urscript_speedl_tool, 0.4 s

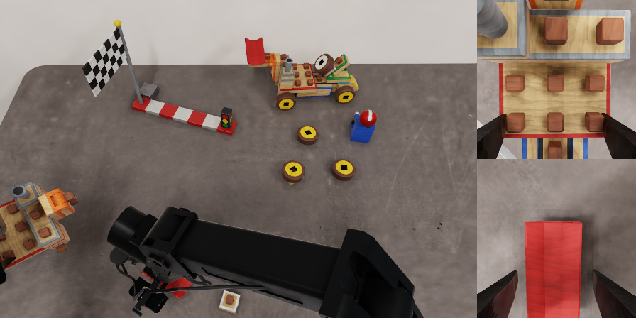R -128 682 219, -19 97 13, 53 -1 85, 61. L -370 527 226, 6 88 47, 50 38 -78, 77. Camera 714, 0 81 58, 100 0 0

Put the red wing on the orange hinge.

speedl(in_tool([0.001, 0.000, 0.008, 0.01, -0.01, -0.01]), a=5) # right
rq_move(105) # right
speedl(in_tool([0.000, 0.000, 0.000, 0.00, 0.00, 0.00]), a=5) # left
rq_move(69) # left
